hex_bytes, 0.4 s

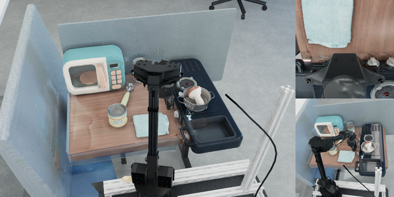R 74 704 740, 7 100 2, -19 -1 98, 20. Camera 763, 0 67 74, 100 0 0

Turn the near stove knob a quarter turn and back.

7FE803803800800800973
